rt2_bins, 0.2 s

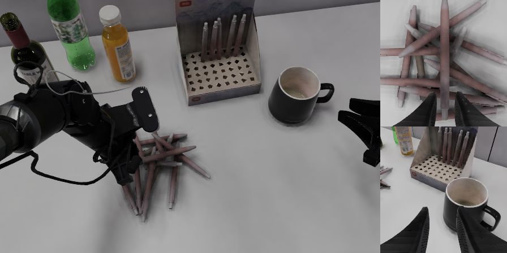R 306 -267 170, 74 57 -36, 61 -79 0, 25. L 320 99 76, 6 -30 -95, -98 -19 0, 17. Camera 13 38 697, 49 -7 -87, -13 -99 0

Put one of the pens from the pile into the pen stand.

0 128 128 128 128 128 128 191 128 127 121 128 128 128 213
